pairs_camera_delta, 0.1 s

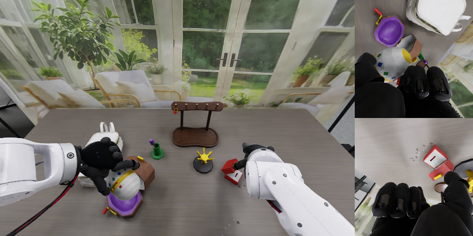R 258 168 567, -16 62 77, -65 52 -55, 72, tips -46 -106 209, -31 -196 207, -10 -118 108, 4 -115 107, 15 -113 96. L -182 168 455, 1 80 60, 61 -48 63, 69, tips -43 111 201, -25 194 196, -8 128 111, 4 125 96, 20 119 86. Camera 616, 0 -73 -68

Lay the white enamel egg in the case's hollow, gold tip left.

R: position x=+0 y=+0 z=+0 rotation rx=+0.0 ry=-0.1 rz=+0.0 grip=+1 thumb thumb_x=+0 thumb_y=+0 thumb_z=+0 | L: position x=-24 y=+29 z=+16 rotation rx=-2.4 ry=+0.7 rz=-5.0 grip=-42 index index_x=+0 index_y=+0 index_z=+0
